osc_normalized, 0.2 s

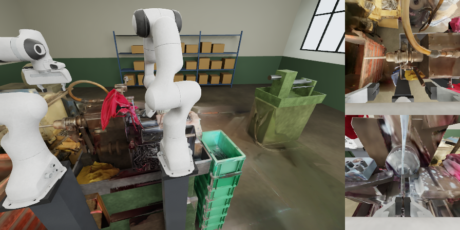R 387 -170 75, -1 71 -71, 100 1 0, 4. L 326 307 320, -1 0 -100, 0 -100 0, 78. Camera -572 -175 570, 86 -19 -47, -22 -98 0

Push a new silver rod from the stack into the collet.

[0.000, 0.005, 0.001, 0.000, 0.000, 0.000, 1.00, 0.000, 0.000, 0.000, 0.000, 0.000, 0.000, -1.00]
